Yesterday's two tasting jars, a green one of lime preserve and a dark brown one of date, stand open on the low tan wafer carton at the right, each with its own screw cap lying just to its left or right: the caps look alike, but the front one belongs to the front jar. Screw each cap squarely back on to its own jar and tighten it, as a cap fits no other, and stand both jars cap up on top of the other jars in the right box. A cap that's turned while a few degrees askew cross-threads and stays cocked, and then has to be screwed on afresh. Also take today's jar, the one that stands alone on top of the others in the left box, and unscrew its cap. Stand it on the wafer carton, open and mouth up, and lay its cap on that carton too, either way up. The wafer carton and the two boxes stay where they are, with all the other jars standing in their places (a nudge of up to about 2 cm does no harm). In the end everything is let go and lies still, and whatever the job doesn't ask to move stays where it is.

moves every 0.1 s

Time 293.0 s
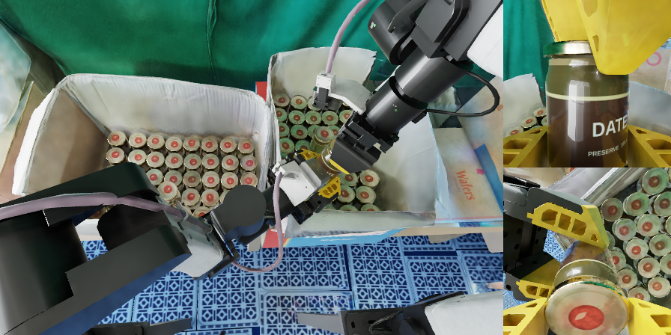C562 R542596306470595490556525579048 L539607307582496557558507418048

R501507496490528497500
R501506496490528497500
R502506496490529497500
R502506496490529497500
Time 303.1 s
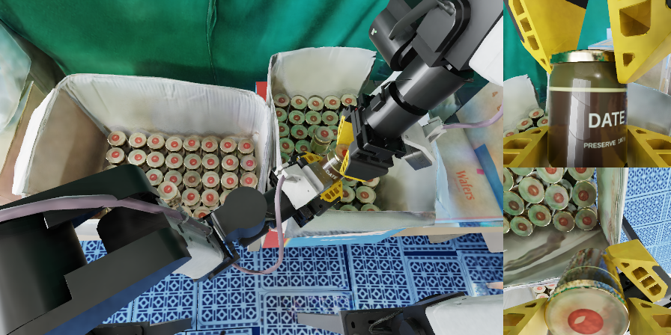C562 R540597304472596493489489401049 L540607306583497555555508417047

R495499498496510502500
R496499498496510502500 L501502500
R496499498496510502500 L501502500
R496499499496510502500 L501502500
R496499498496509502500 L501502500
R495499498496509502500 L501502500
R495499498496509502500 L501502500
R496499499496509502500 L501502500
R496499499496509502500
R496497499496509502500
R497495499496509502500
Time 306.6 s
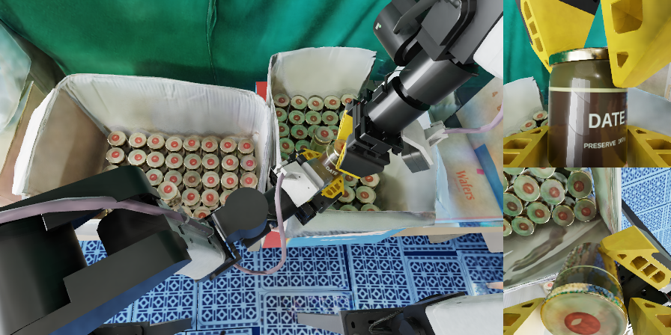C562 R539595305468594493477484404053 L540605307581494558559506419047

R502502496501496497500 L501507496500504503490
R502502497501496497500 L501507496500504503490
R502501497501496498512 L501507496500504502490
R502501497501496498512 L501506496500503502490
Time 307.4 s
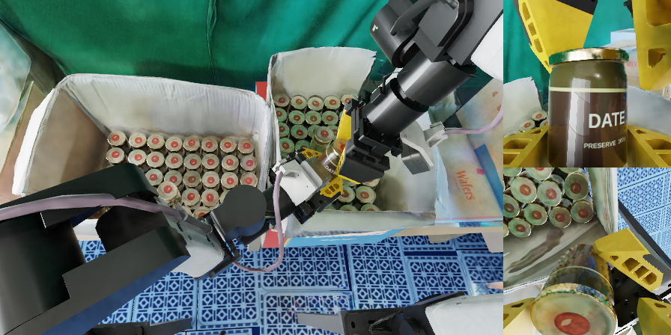C562 R538595304469595491478484404064 L540605307582495557557506418047

R507496503499496504500 L502506495
R511491505496496510500 L502505496
R507491507497495510500 L500505497
R502494511502493508500 L498505501
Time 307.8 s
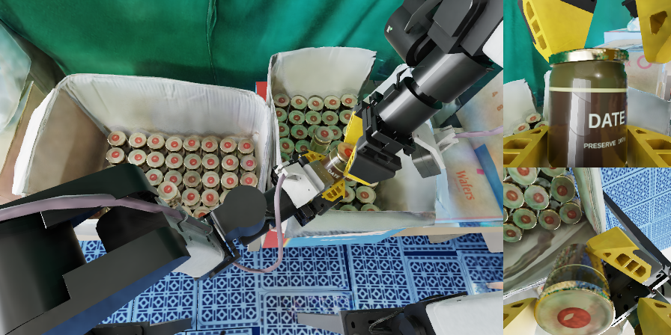C562 R541593302464592485475475406065 L541605306584495554554507416047

R500496512505492505500 L497505502
R501497511505492504500 L498505501
R500497511505492504500 L498505501
R501497510505493504500 L498505501
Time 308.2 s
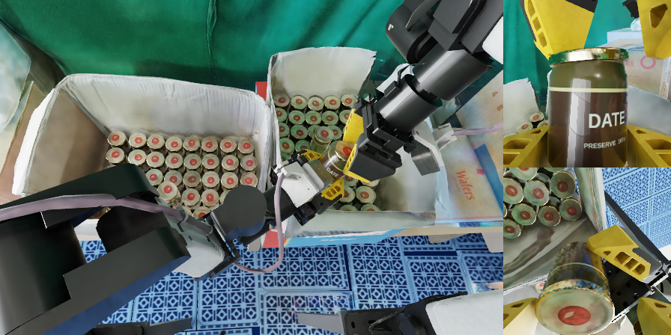C562 R540593303462591485478475406065 L540606306583495556556507417047

R501498508505493503500 L499504499
R501499506504494502500 L500503498
R501500504503496501500 L501500497
R502502503502498499500 L503496497
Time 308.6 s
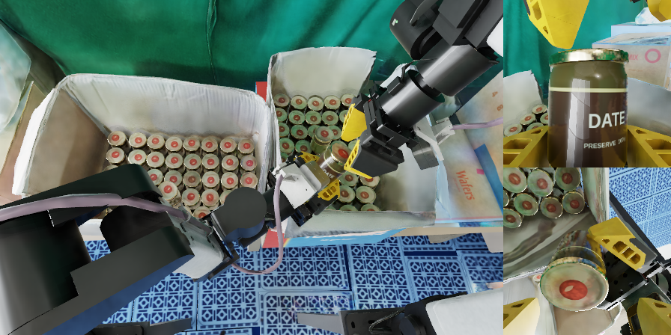C562 R540592305460591486483478404065 L539609307582498557557507418047

R502503502 L503493497502502498490
R502503502 L503493497502502498490
R502503502 L503494497
R502502501 L503494498
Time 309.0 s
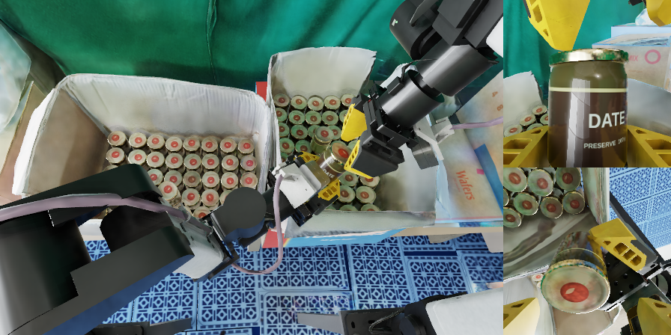C562 R540592305460591486483478404065 L539608307582497557557507418047

R502502500 L503495498
R502502500 L502496498
L502496499
L502497499
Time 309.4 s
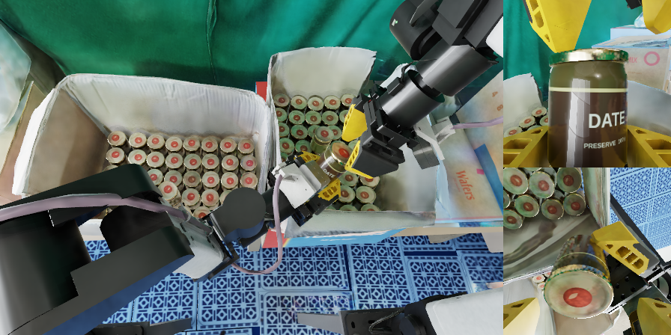C562 R541592305461591486483478404065 L539608307582496557557507418047

L502498500
R500501499508480503500 L501498500
R499500499516460506500 L501498501
R500500499523443509500 L501498501
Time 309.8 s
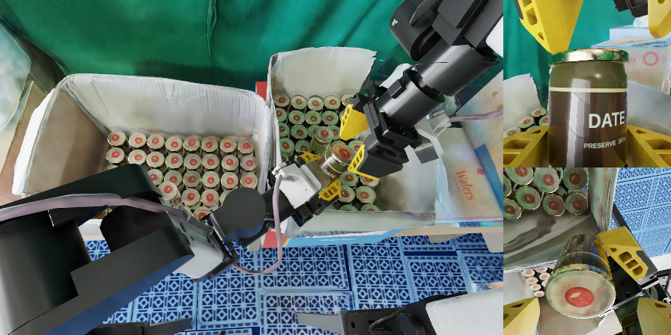C562 R541592304461591486503486401065 L539607306582496556557507418047

R500500500527435510500 L501498501
R500501500529431510500 L501498501
R500500500530429510500
R500500500530428510500
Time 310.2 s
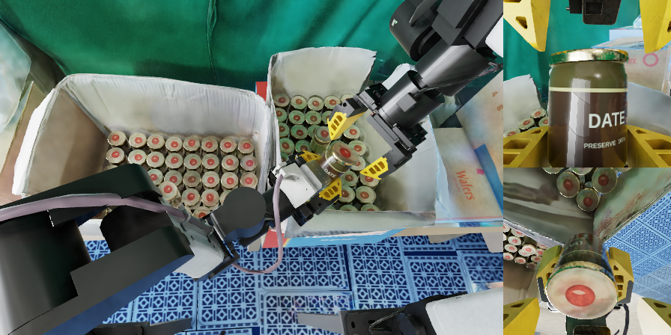C562 R542593304461591485563514423065 L540607307582496556557507418047

R500500500530427511500
R500500500530427511500
R499500500530427511500
R499499500531427511500
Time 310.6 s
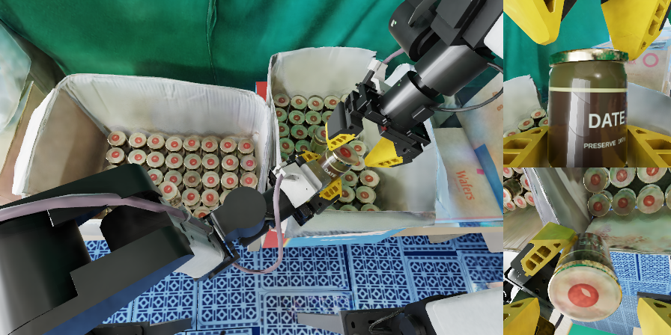C562 R543593304462591485592536488065 L540607307582495556557507418047

R499499500531427511500
R499499500531427512500
R499498500531426512500
R498498500531426512500
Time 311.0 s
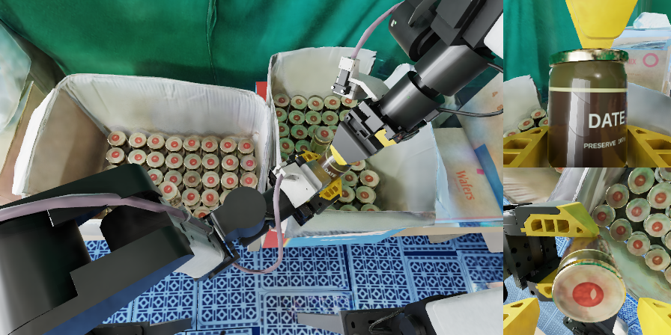C562 R544594305463592485571539559065 L540607307582495556557507418047

R498498500531426512500
R498498500530427512500
R497498499530427512500
R497498499522447509500
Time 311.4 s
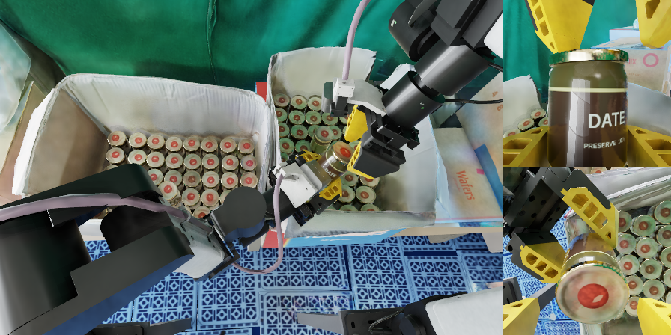C562 R544594306463592485511520597065 L540607307582495556557507418047

R497498499514467506500
R498498499507483504500
R498498499504491503500
R498498499502495503500
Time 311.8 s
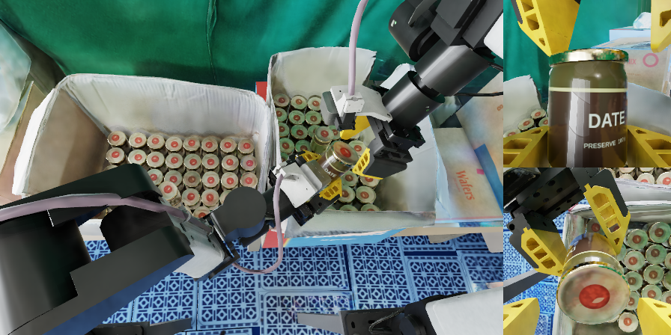C562 R544594307464592485492513599065 L540607307582495556557507418047

R497498499501497502500
R497498499
R497498499
R498498500
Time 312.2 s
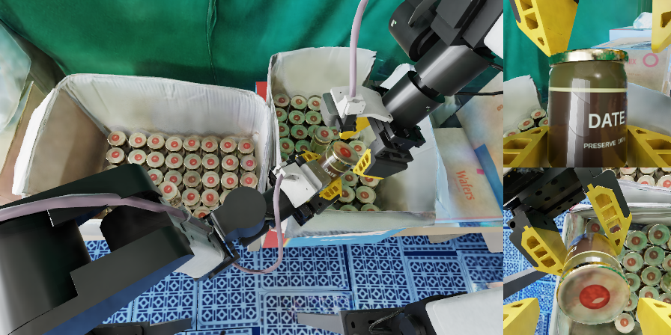C562 R544594307464592485489512599065 L540607307582495556557507418047

R498498500
R498498500
R498498500
hold
hold
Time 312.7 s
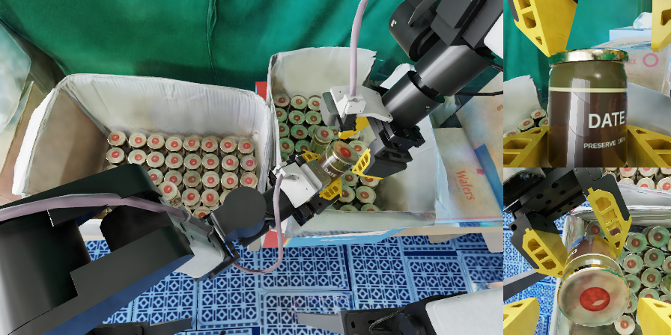C562 R544594307463592485489512599065 L540607307582495556557507418047

hold
hold
R500499501492520498500
R500499501484539495500
R500499500477555492500
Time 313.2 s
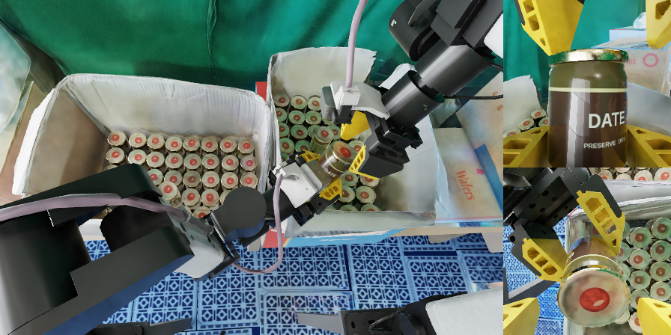C562 R543594306462591485509520598065 L540607307582495556557507418047

R500499500474562491500
R500500500472566490500
R500500500471568490500
R500500500471569490500
